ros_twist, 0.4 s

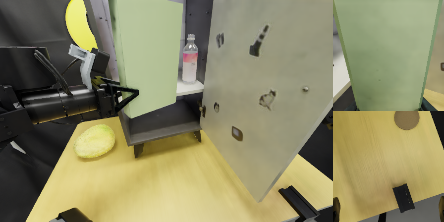R 269 -348 314, 47 2 -88, 3 -100 -1, 98. L 228 158 435, 73 -67 -15, -68 -74 0, 40. Camera -77 15 581, 82 13 -56, 13 -99 -5

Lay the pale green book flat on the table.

right_twist: {linear: {x: 0.000, y: 0.000, z: 0.000}, angular: {x: 0.00, y: 0.00, z: 0.00}}
right_gripper: {position: 0.098}
left_twist: {linear: {x: -0.003, y: -0.003, z: -0.006}, angular: {x: 0.02, y: -0.02, z: -0.02}}
left_gripper: {position: 0.000}
